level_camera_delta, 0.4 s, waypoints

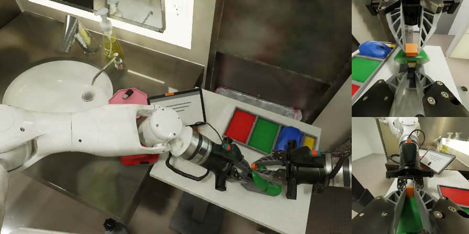R 203 610 266, -87 45 23, 25 -1 97, 12. L 199 681 268, 82 53 -20, -24 1 -97, 17. Camera 705, 0 83 57, 100 0 0

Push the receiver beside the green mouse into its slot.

R499499500500500500497 L507501497500500501483
